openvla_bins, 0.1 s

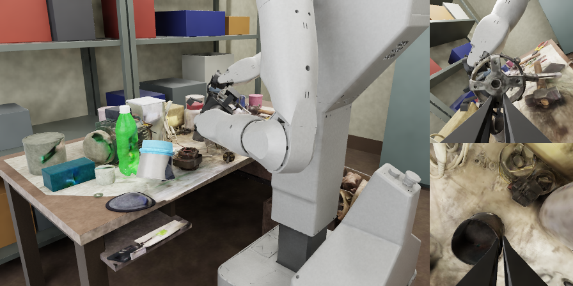R -50 -68 1509, -35 89 31, 3 -32 95, 7. L 35 -142 1312, 29 -40 87, 76 64 4, 15. Camera 463, 0 -95 -32

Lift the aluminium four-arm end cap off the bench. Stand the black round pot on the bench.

128 128 128 128 128 129 130 128 130 128 126 128 128 0
